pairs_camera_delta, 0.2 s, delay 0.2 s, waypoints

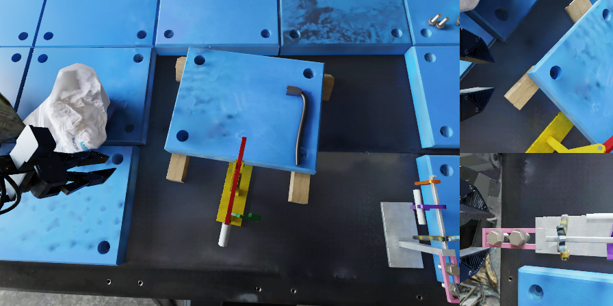R 531 302 506, 4 49 87, 100 1 -4, 46. L -318 33 597, 44 -7 90, 58 79 -22, 33. Camera 764, -4 -24 -97

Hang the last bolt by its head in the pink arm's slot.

R: position x=-54 y=-32 z=-49 rotation rx=+7.5 ry=-0.1 rz=-0.3 grip=+1 | L: position x=+0 y=+0 z=+0 grip=+1
